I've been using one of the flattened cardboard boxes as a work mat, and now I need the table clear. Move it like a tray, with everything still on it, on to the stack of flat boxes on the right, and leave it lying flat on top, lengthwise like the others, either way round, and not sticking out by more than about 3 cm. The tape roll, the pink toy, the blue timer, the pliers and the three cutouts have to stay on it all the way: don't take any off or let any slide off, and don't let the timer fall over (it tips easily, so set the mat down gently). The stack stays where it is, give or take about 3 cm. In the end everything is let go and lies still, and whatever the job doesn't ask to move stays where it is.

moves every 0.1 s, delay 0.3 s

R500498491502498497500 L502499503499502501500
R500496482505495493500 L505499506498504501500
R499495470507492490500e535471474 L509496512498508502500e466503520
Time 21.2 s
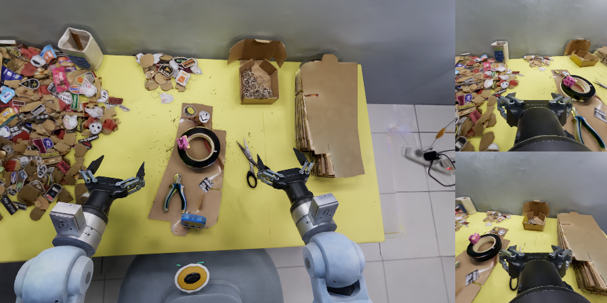C577 R554654281485557581598500519104e576601130 L453658276512561578599498487103e440602127

R498494465509491488500e540465472 L511495515497510503500e458503527
R497498476505494492500 L506496510498507503500
R496499476504494492486 L510496512498508502500
R499492472508492489486 L514497514495512503500
R498495463509490487479 L514493522495513504495e413479564
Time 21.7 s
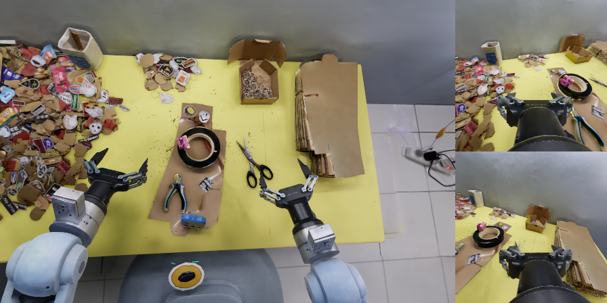C577 R555652270485550585595482527104e587590121 L456657280517565574597500477103e428602136

R498495464509490487486 L513493522496514505495
R498497464508491487481 L512497518495516507491
R499498464508491487487 L513497518495514505494e446459574
R498498465508490487482 L511495520496514506490
R499498466508490487488 L511495521496514506493
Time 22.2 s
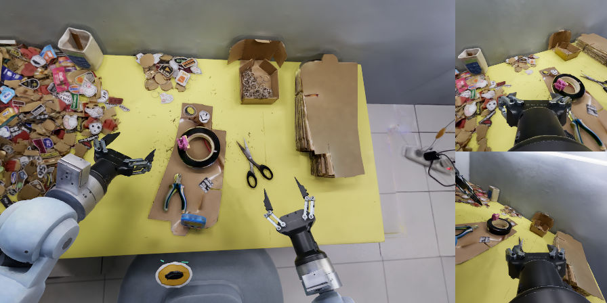C577 R555648256481539590583458536079e595577112 L463655287529571564591501458099e401595159

R499498466509491487482 L512495520495514505490e482461565
R500499465509491487488 L510495521495514505493e488459562
R499500465508491487482 L509495522496514505490
R500500466508491487487 L509495522496513505493
R500500466509490487481 L510497520495513505490e508468551
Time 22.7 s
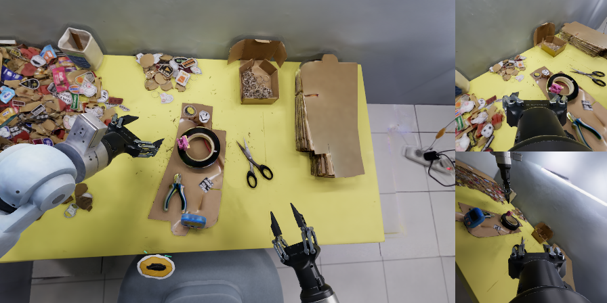C577 R554644240474528592563432539054e600564106 L471653295538579548577502436086e385577192

R500501466509490487487 L511497520495513505493
R500503466509491487486 L510497522496513505490
R499503466509491487492 L510499521496513505493
R498505464509491487495 L510500521496512505490
R497506463509490487500 L511501521495512504493e527475542
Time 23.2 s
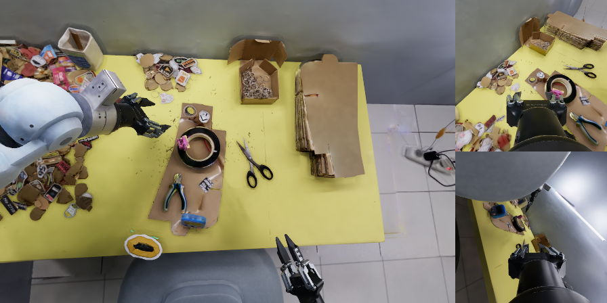C577 R553642224463519591538414534028e604555104 L478651304542586530559500419072e388562217

R496509463509490488500 L511502520495513504495e531473542
R495511464510491488500 L507503521496512506500
R497509477505495493500 L503503515498507504500
R496513479504495495500 L505505512498506503500
R491515475508493493500 L506509510497508503500
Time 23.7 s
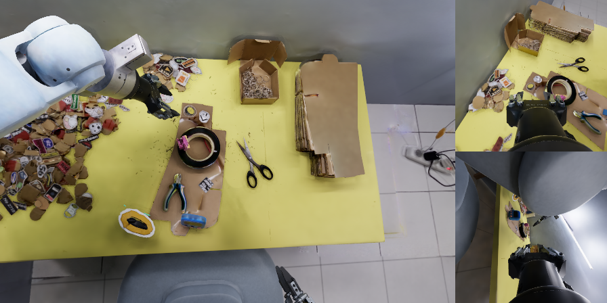C577 R551643207451512586511403520022e606552105 L486652311542590511538494408061e401553236

R492520474507493493500 L509506511497508503500e531488522
R491524481504495496500 L505510511498507503500e531491520
R489530486504495498500 L505515510498508504500
R486533486504495499500 L507519507497508504500
R492523492502498499500 L504512505498505502500
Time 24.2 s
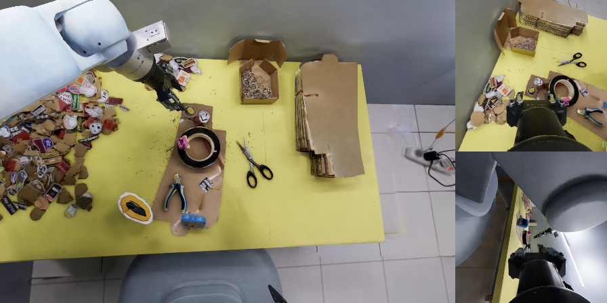C577 R547649195442508581498400509022e604558106 L491655316539592501524491403061e415549246

R492523494501498501500 L501515503498503502500
R489525495502497502500 L501518501498503502500
R489528496502498501500 L506519499499504502500
R491524496501499501500 L502515500499503502500
R494516497 L501510500
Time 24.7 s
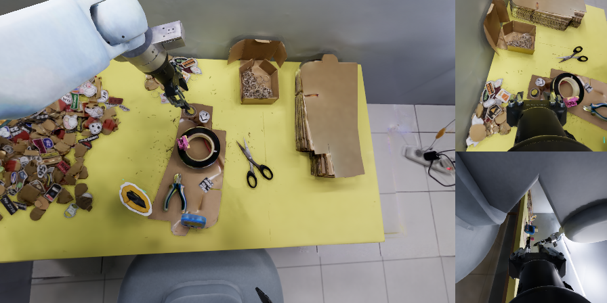C577 R542662190437504578498400503022e600570110 L494662318535593493514487402061e428551252

R496513498500499500500e499512510 L500507500499501501500
R495511497501498500500e500512510 L500507500
R495510498 L501506500500502500500
R497509498 L500505499
R496508498501499501500 L499505500
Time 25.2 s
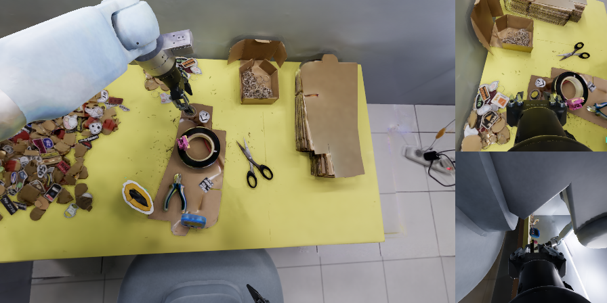C577 R538670189435501576499400501022e596580115 L496667318533594490510486402061e436554253

R496507499 L501505500499501501500
R497508500 L501505499
R497507498 L500504500e504506498
R498504499 L498502500
hold
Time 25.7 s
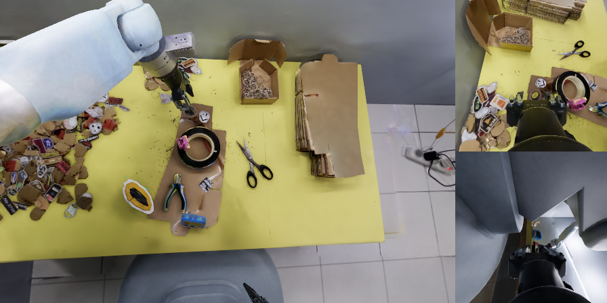C577 R536674188434500575500400499022e594585118 L497669318533594489508485401061e439556253

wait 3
L499503499
L499506499
L499507499
L500507499
L502507499
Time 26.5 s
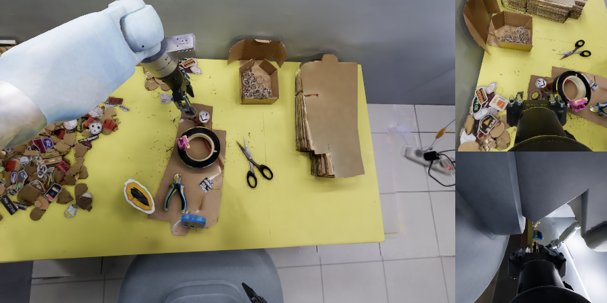C577 R536676188434500575500400499022e593586119 L497670317532594488508485401061e440557253

L502506499
L502504500
L501503500
L501503500
L501504499
